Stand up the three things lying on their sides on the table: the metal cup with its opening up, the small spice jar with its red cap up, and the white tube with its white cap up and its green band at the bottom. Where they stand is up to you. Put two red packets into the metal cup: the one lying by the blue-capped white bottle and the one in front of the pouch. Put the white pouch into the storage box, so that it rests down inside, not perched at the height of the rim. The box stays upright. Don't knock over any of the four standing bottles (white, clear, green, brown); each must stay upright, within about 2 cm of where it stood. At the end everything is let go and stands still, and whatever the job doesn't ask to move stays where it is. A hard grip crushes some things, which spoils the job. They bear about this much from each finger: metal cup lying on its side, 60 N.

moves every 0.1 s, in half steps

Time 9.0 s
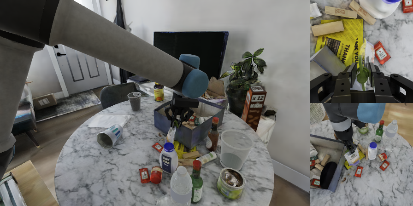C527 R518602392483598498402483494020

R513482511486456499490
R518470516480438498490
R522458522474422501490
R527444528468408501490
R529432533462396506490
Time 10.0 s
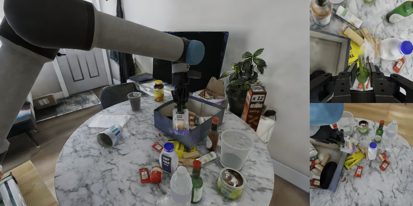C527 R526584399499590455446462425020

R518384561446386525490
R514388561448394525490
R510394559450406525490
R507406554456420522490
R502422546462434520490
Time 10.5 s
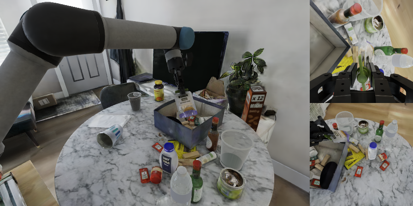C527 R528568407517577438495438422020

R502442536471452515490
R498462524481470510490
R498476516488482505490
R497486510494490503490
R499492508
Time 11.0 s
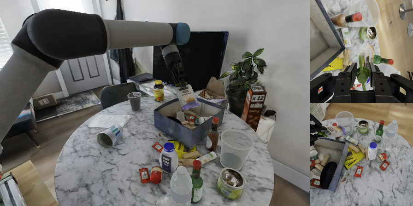C527 R528562410524571434511430429020

R499496506
R499498506
R498498504
R498498504
hold
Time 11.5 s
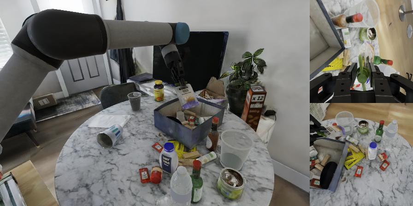C527 R528562411524571434512430429020

hold
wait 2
R507524509500498500490
R524584536496486502490
R543666568492472505490
R554746595487458507490
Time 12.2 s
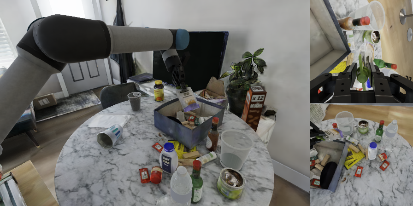C527 R531570415527570434516429431020

R544716580487462507490
R538748583485458508490
R527744572485460508490
R517692555486468505490
R510660541488474505490
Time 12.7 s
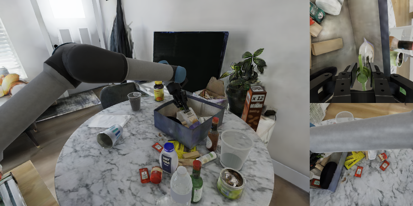C527 R536605427538567436532426441019

R504604524492484503490
R501564514496490502490
R501534506
R500518502
R500510500
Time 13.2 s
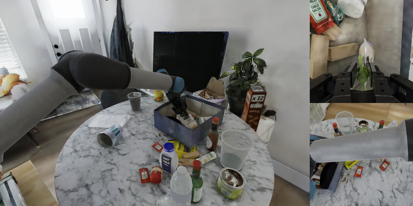C527 R537615429541566437535425445019

R500506500
R500504500
hold
hold
hold
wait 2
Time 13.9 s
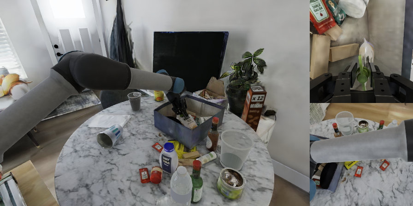C527 R537616429541566437536425445019

R500500500500500500528
R500500498500500500528
R500500500500500500528
R500498500500500500528
R500498500500500500523
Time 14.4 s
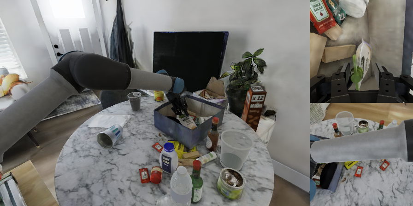C527 R537616429541566437536425445043

R500498500500500500508
hold
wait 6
R495490509
R491482515
R486474523
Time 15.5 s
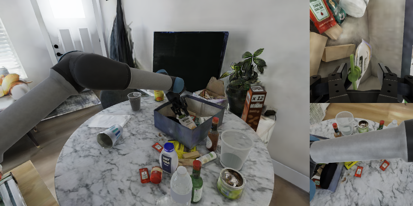C527 R536615430541566437536425445047

R483470528
R481468532
R481470530
R484480524
R490490517
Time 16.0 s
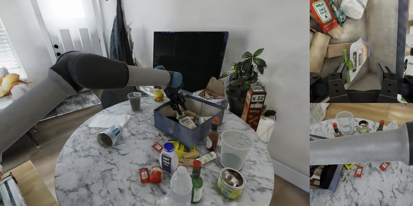C527 R534610434541566437536425445047

R493498509
R496502504
R498504502
R498506502
R498506502
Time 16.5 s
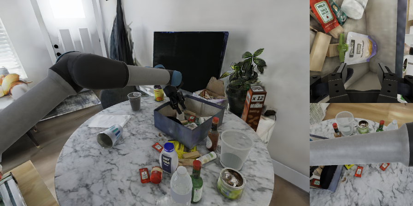C527 R533609435541566437536425445047

R498506502
hold
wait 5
R502498498
R504496496500498502500
R507494491499496506500
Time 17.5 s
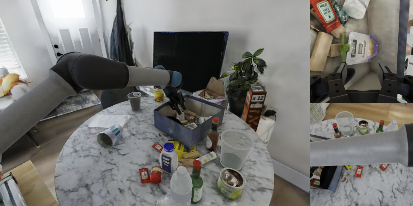C527 R533610435541566437536425445047

R511492487499492510500
R518488480499488514500
R524484474500482518500
R527480467500478520500
R531476463500474524500
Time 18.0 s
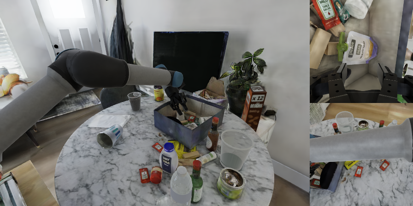C527 R535609432540569439546428449047

R532474457501470526500
R535472450501466528500
R537468446501462530500
R537466442501458530500
R536462436501454530500
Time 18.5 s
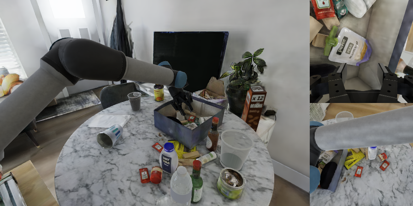C527 R540606426540575446565436459047

R536460432501450528500
R533458428499446528500
R531456427499442526500
R529454423498440524500
R524452421496438522500
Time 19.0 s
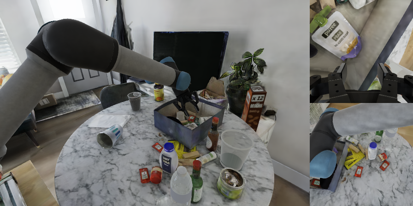C527 R544602417541580456581446478047

R520450420496436518500
R518450418493436515500
R514448418493436513500
R510448417491436509500
R506448419491436507500
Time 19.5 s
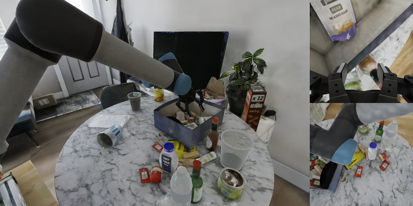C527 R546595404547583470588454511047

R500448420490438505500
R496448422488438501500
R495450426488442499500
R493452428486444497500
R492454435485450495500
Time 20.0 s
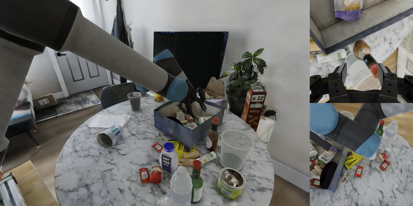C527 R546588394553582481581457541047

R490456439487454495500
R489460445487458495500
R489464451489464495500
R490470457489470495500
R491474465491476495500
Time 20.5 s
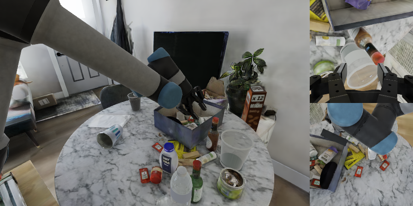C527 R544583386558580487569459560047

R493480475493484495500
R496484482496490496500
R499488488498494498500
R501492492
R501492492
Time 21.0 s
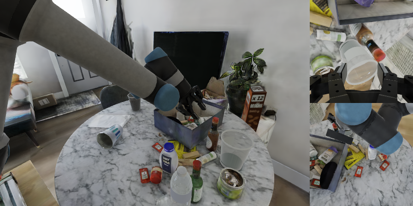C527 R543582384560579489565460565047

R501494494
R501494494
R502496496
hold
hold
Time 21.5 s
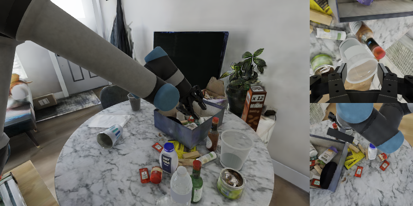C527 R543581383560579489565460565047

hold
R500502500
R502508500496494502500
R506518497493488507500
R509528493487478513500
R511542489482470518500
R515552486476460522500
R516562482472452527500
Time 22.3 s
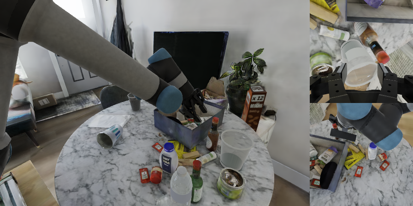C527 R545585382556582490558469575047

R518570480471444531500
R520576478471436535500
R520580474471430537500
R519584472473426537500
R517584472475422537500
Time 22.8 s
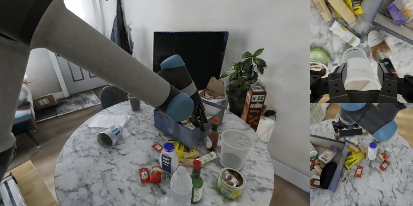C527 R547595379544590494534489594047

R515584470477422536500
R513580471481422534500
R511578471485422532500
R509572471489426529500
R507568473493428527500
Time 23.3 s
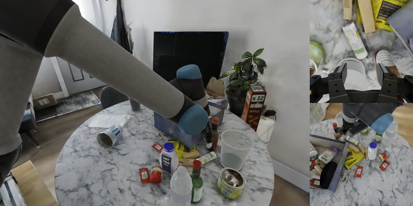C527 R549607374529596500495501600047

R506560475494434525500
R504554480496442520500
R504546482498450518500
R503538486499460514500
R503528490501470510500
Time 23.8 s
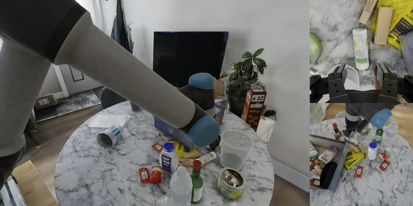C527 R550613371519598506466501594047

R501520494501482508500
R500514496500490504500
R500510498500494504500
R500508500
R500506500
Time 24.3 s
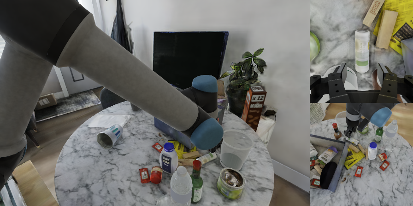C527 R550615371516598507460500592047

R500506500
R500504500
hold
hold
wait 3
R502510502500502498509
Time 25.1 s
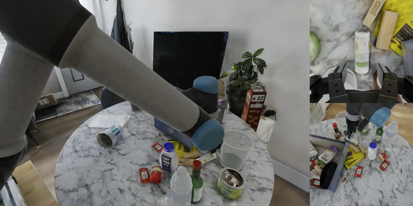C527 R550616371515599507460500592047

R504522504500502498509
R506534503500500498509
R507542505500500500509
R507546505
R505536506
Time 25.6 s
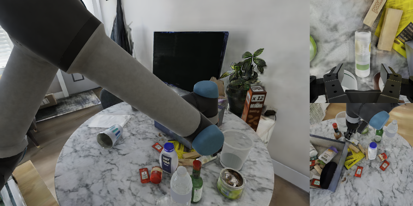C527 R551620371516599507460500592056

R505538506
R507538507
R507542507
R507544507
R507544507
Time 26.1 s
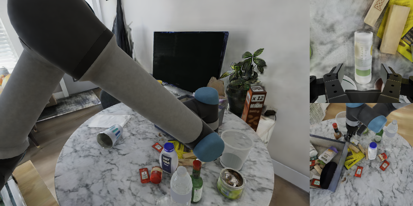C527 R552626371515599507460500592056

R507542507
R505536508
R505530508
R503524508
R501518506
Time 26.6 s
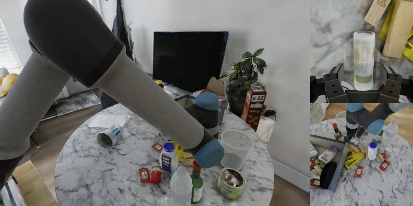C527 R553632371515599507460500592056

R501512506500500498460
R499506506500500498460
R499502506500500500460
R498502504
R496502504500498500460
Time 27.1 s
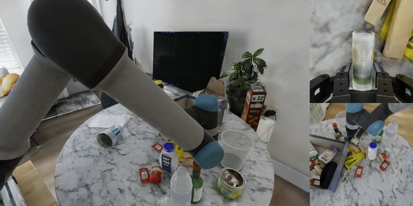C527 R553633372516599507461500592030

R498502504500498500469
R498502504500498500471
R498502502500500500471
R498502500500500500471
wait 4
R496490498
R494478499
R494466497
R494454497
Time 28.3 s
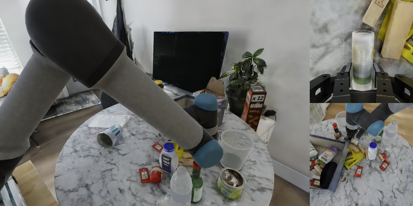C527 R552632372516599507460500592029

R494446497
R496446496
R496456496
R500466498
R500476498
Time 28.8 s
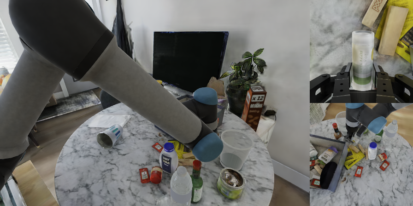C527 R551626372515599507460500592029

R502482498
R502486498
R504488500
R504488500
R504492500
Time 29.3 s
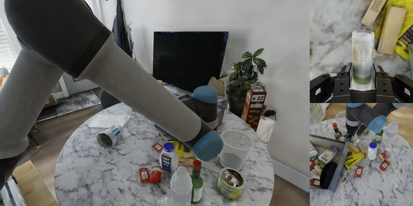C527 R551625372515599507460500592029

R502494500
hold
hold
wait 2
R498492496498500502490
R483466490494498505490
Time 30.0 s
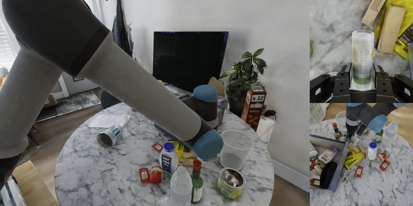C527 R551624371516599507460500592029

R460428480489494507490
R430384467483490512490
R397344452475486516490
R365314439472482521490
R336296428468480523490
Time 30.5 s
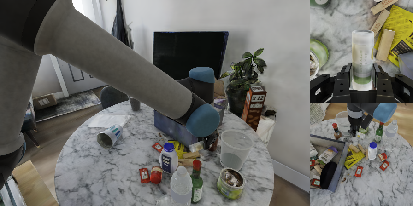C527 R543609367510599500457505590029

R366340441474484519490
R351340436474482521490
R345348433474482521490
R338350429474482521490
R347366433476482518490
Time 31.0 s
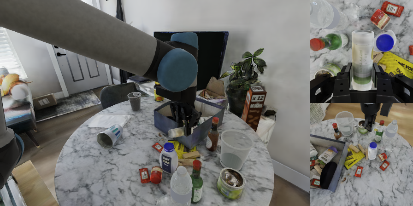C527 R519580356500599485447513584029

R376396446481486516490
R414432464487490511490
R446462479493494507490
R471482489496496504490
R483494496
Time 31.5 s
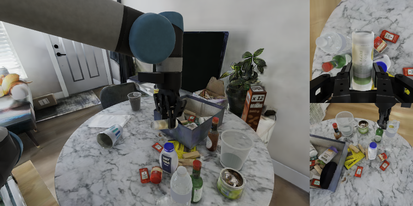C527 R506569350495598479443515581029

R490500499
R494502501
R496504500
R498504500
hold
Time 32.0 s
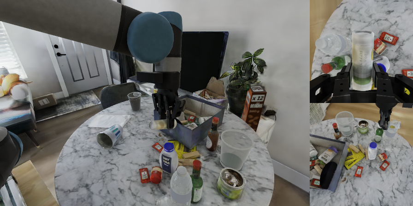C527 R505569350495597478442515580029

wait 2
R490522499494498505490
R457580496478490520490
R406654487454478543490
R350722468426462564490
R367692471435466557490
R334708450418452566490
